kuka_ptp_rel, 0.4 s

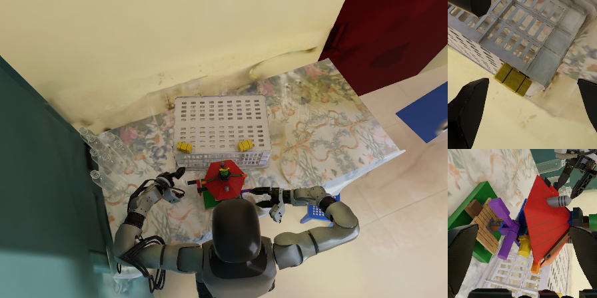R joints -53 -89 66 -7 -21 -52 -10, 204 -90 205, 14 90 -40, 38 33 86, 76. L joints -26 90 -21 -7 53 -27 -10, 330 213 195, 71 -35 -61, -4 85 -53, 76. Camera -43 47 1163, 43 -3 -90, -6 -100 0

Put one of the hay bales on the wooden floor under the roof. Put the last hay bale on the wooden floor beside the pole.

R: PTP_REL {A1 -4.46, A2 -0.62, A3 -2.00, A4 -0.44, A5 -3.08, A6 0.84, A7 4.64}
L: PTP_REL {A1 -4.02, A2 -3.60, A3 -2.39, A4 1.10, A5 12.36, A6 1.19, A7 2.63}
L: GRIP(75.7)
